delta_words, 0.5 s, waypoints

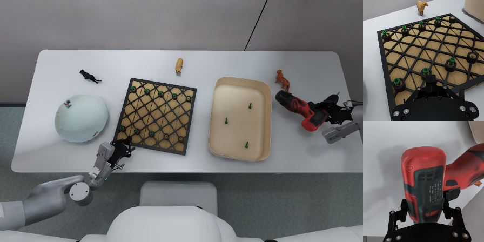R 573 788 299, -18 91 37, -64 -39 66, 58. L -199 833 203, 48 31 82, 87 0 -50, 0. Camera 909, 1 95 32, 100 -1 0

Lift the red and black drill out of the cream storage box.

R right 27 down 62 near 36 tipnear 6 cw 3 tipright 2 close 41 L right 0 tipaway 0
